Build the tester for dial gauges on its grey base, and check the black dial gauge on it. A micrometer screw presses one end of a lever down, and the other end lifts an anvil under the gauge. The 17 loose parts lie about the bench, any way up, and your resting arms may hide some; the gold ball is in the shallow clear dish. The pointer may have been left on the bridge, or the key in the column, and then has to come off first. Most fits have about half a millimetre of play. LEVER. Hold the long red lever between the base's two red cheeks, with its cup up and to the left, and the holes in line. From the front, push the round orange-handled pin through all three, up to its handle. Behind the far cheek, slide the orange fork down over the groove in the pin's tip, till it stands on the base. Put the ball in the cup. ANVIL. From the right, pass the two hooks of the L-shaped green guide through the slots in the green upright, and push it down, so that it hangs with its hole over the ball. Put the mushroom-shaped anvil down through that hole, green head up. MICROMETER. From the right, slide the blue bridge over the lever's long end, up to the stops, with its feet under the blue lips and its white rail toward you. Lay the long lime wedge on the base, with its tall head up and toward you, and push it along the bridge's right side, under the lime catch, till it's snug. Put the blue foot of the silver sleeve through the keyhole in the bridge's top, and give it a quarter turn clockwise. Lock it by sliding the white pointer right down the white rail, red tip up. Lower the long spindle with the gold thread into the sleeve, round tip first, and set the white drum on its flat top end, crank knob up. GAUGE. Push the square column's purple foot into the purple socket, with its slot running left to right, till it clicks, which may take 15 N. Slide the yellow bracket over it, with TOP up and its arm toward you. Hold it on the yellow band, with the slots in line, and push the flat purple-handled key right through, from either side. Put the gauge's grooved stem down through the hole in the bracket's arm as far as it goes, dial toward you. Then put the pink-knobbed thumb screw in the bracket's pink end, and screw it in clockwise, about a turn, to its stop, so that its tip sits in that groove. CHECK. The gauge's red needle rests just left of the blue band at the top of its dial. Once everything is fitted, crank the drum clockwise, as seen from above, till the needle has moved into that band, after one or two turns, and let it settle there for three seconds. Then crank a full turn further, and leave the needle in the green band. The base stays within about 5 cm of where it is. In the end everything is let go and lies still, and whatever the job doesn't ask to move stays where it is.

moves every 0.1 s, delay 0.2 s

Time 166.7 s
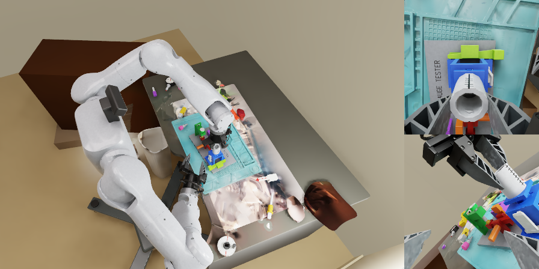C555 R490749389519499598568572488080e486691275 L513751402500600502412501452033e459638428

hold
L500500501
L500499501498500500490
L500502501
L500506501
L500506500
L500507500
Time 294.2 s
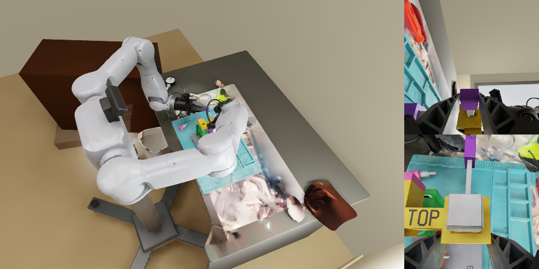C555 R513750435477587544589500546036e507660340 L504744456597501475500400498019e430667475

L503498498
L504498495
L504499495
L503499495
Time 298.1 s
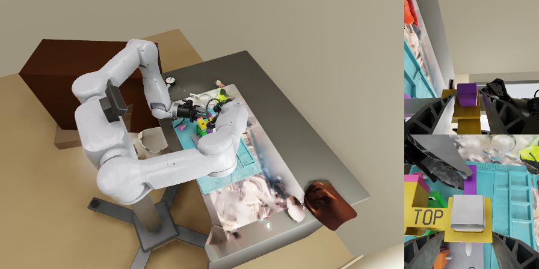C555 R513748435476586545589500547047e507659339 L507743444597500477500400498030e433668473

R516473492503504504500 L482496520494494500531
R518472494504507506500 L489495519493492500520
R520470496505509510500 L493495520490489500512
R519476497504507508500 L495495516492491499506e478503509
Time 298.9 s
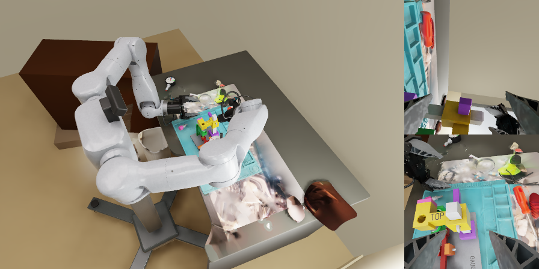C555 R523727430467576556593515534047e508655330 L496743457600500497501402519082e420669479

R517475497505508511500 L493497518489488501500
R517480497503507508500 L494497514492492500500e480502505
R517480496503507508500 L496495515492492499500e479501505
R518474497505509511500 L494496521489488500500
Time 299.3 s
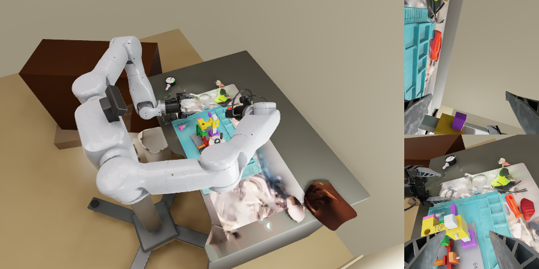C555 R530718429464568564593525526047e508656327 L493743463599504511500405532082e414669481

R516480497504507508500 L494498514492491501500
R517481495504507508500 L494497513492491500500
R518475496505508511500 L494495519489489500500
R517480496504507508500 L496495515492492499500
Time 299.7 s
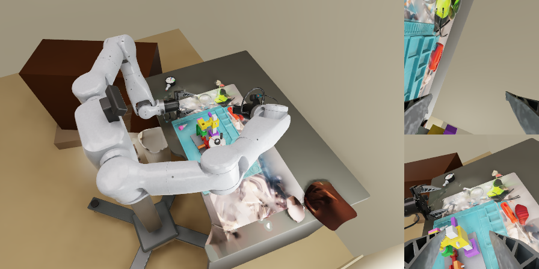C555 R535709428463559572592535519047e508657325 L490743469597508523497410544082e408670482

R515483497503506507500 L496493516492491499500
R515479497503506508500 L493494520489488500500
R512485497502504505500 L492493523487486500500
R505495499 L493493524487486500500e487490500
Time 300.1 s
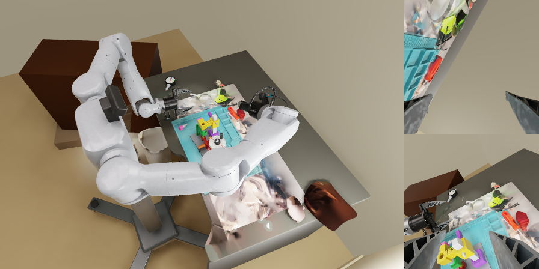C555 R541700427463550578588546513047e509658325 L487744475593514535492417555082e403668483

L493493523487486499500e488489500
L493493522487486500500
L492494523487486500500
L492492523487486499500
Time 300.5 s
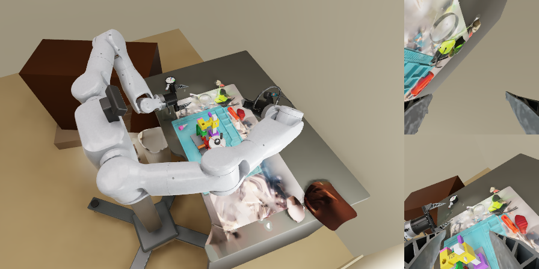C555 R543697426463548580587548512047e509658325 L483744484584524549481429568082e396665483

L492493524487486499500
L493492524488486499500e479494497
L493492524488486499500e480496496
L493492523487487500500
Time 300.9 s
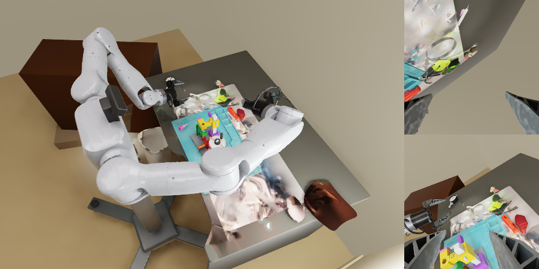C555 R543697426463548580587548511047e509658325 L479744493572537558468442575082e387664482

L492493523487486500500
L493492524488485499500
L494492524488486499500
L493492525488486499500
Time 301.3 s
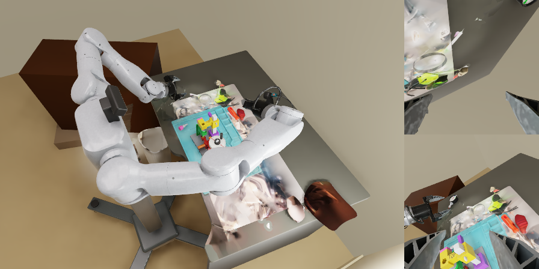C555 R544697426463548580587548511047e509658325 L474745501559551563455456578082e378664481

L492493525488485499500
L493493525488486499500
L494493524488487499500
L494493522490488499500
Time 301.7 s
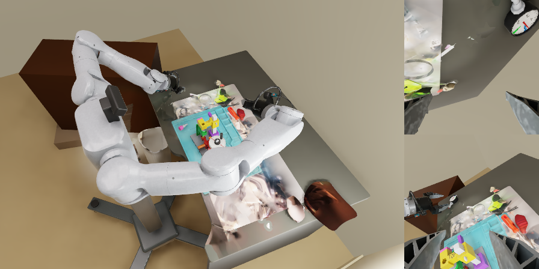C555 R544697426463548580587548511047e509658325 L470745509545565562441470575082e373666479

L496492517493491499500
L497494514496494499500
L498495513497495499500
L497496511497496499500
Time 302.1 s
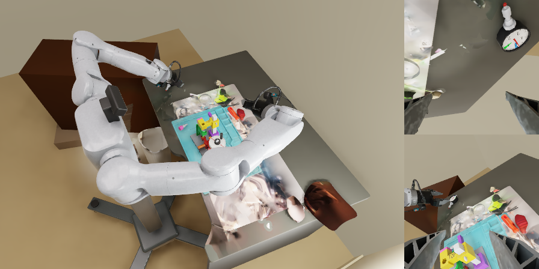C555 R544697426463548580587548511047e509658325 L467744515535573558431479569082e372666479

L499495510498497499500
L499495509499497499500
L499495508499497499500
L500495507
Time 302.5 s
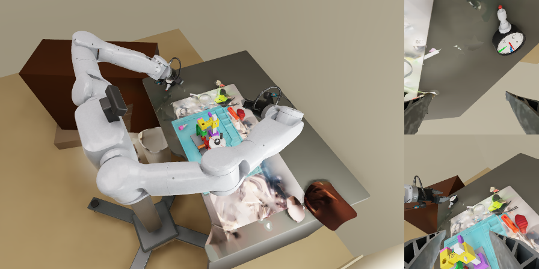C555 R544697426463548580587548511047e509658325 L465744519532576556427482566082e372667479

L499495508499498499500
L500496507
L501496505
L501496503
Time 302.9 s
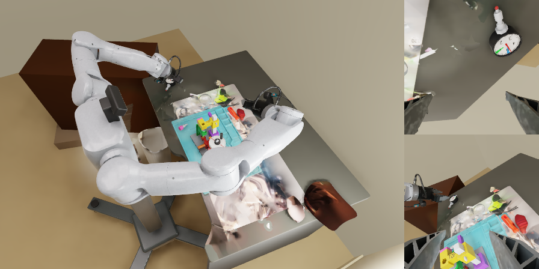C555 R544697426463548580587548511047e509658325 L465744520531577556426483565082e372667479

L502496502
L502496502
L502496502
L501497502
L500498501
hold
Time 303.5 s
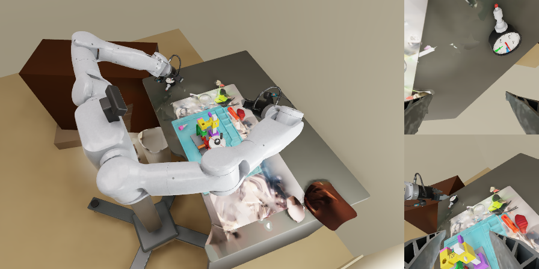C555 R544697426463548580587548511047e509658325 L465743521531577556426483565082e372667479

hold
hold
L500500501e501498500
L498501502499499500500e501499500
L495501504499498501500e500500500
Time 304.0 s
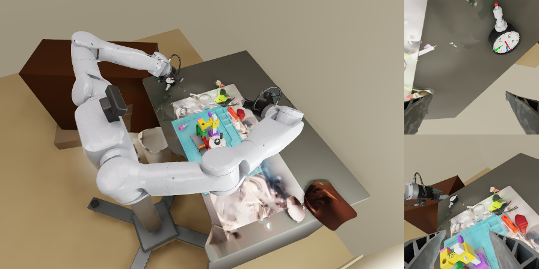C555 R544697426463548580587548511047e509658325 L465743521531577556425484564082e372667479

L493501507499497501500e499500500
L491502508498496500500e498501499
L489504509498495500500e496502499
L488503510498494500500e496503499
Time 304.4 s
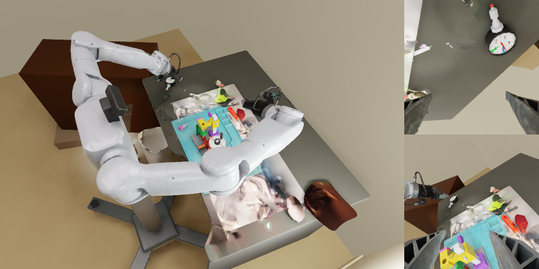C555 R544697426463548580587548511047e509658325 L463743523529578556424484562082e371667479

L487505510497494500500e496504499
L487506510496494500500e496504498
L488506509496494500500e497504499
L489507509496494500500e498505499
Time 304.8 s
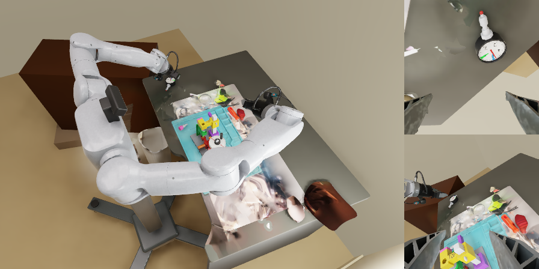C555 R544697426463548580587548511047e509658325 L458745527524580555419486557082e370668478

L489510507495494500500e499506499
L489514504494495501500e499509499
L489517501494495501500e499512499
L491518500493495501500e500515500
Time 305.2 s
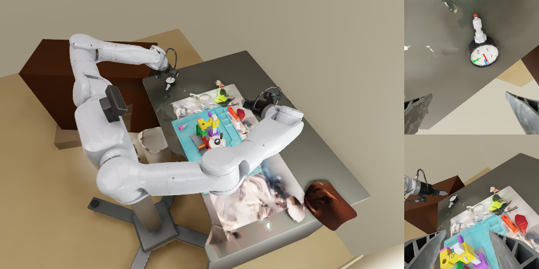C555 R544697426463548580587548511047e509658325 L455746531521583552414490551082e369669478

L494518499493496501500e502517500
L497518497493497501500e504519500
L499518496493497502500e505521501
L502514497494498502500e506522501
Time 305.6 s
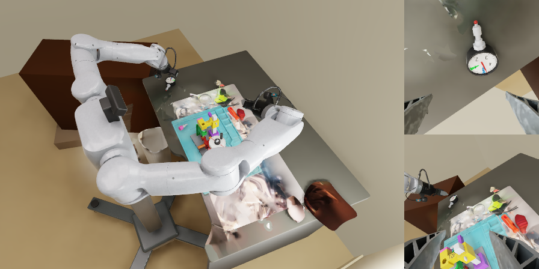C555 R544697426463548580587548511047e509658325 L453750532519586547411495546082e371669479

L506508499495499501500e505522500
L507506499496499501500e505523500
L508504500496499501500e505523500
L508502500497500501500e504522500
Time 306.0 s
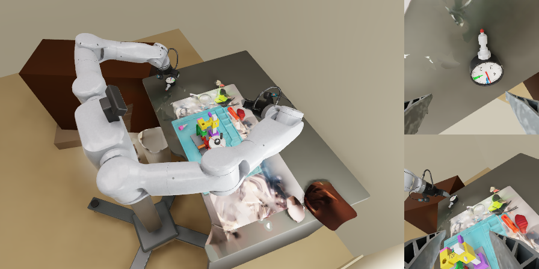C555 R544697426463548580587548511047e509658325 L455753531517590541410497544082e375669480

L507500502e503521500
L506499502498500501500e503520500
L505498503e504518500
L504497504e504516500
